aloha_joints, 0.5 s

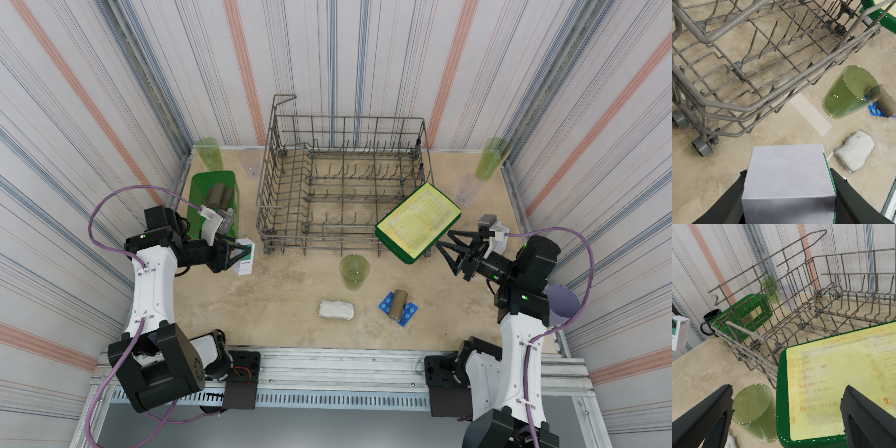R joints -21 40 30 -13 -70 -2, 234 -228 264, 63 76 -13, 70 -63 -33, 56. L joints 21 66 51 -62 57 48, 238 246 203, 42 -73 -54, -66 -66 37, 36. Camera -165 10 952, 54 1 -84, 2 -100 0
[0.365, 1.146, 0.886, -1.084, 0.995, 0.839, 0.40, -0.359, 0.699, 0.530, -0.231, -1.225, -0.036, 0.62]

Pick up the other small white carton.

[0.407, 1.286, 1.059, -1.120, 0.789, 0.694, 0.37, -0.467, 0.759, 0.596, -0.452, -1.047, -0.087, 0.62]
